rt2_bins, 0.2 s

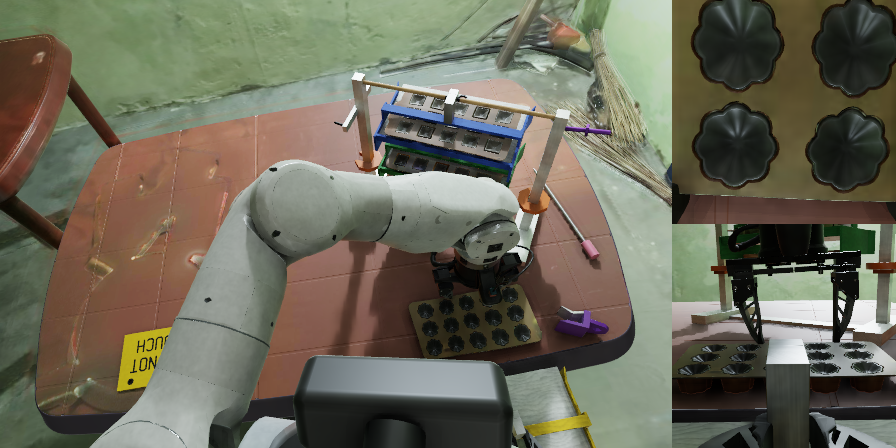R 140 -162 44, 97 24 -3, 24 -97 -1, 14. L 399 -118 22, 2 -3 -100, -23 97 -3, 82. Camera -4 -11 851, 54 17 -82, 9 -99 -14

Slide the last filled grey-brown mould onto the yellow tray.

0 128 128 128 128 128 128 255 127 128 128 128 128 128 0
